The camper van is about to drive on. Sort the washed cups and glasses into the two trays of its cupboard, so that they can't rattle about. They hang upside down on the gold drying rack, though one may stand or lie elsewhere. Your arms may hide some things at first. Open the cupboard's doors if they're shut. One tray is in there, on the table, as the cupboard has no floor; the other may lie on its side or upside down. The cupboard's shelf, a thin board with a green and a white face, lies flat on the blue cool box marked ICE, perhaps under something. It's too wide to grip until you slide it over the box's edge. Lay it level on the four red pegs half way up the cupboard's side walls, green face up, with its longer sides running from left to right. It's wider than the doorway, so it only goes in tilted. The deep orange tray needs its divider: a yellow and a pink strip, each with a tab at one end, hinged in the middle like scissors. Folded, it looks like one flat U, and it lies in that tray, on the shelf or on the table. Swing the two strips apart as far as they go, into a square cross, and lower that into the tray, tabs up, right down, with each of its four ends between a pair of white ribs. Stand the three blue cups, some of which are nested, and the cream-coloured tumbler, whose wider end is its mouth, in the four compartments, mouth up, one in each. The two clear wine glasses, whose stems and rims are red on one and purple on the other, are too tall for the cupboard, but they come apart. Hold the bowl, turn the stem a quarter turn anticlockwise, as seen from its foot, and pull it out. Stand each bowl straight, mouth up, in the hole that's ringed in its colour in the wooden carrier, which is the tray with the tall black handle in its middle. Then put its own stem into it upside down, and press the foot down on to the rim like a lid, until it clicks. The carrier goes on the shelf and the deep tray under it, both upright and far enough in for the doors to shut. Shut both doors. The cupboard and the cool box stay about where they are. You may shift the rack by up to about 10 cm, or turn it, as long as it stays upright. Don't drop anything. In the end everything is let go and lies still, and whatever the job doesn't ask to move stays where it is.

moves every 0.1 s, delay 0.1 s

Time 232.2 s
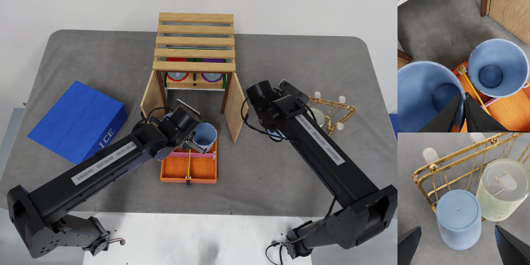C566 R566669340548577543571495429075 L490671327519584551584513447005

hold
hold
R502504503 L501506499499500499496
R505509506 L502512499498500498496
R507514510499500501500 L503519499498501497497
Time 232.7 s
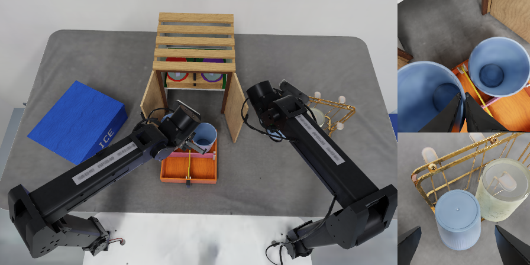C566 R567670340548577542570495429075 L489673327519585550584513447005

R508516512 L504523500498500497496
R507517511 L503523501
R505516511 L503521502
R503513510 L503516502
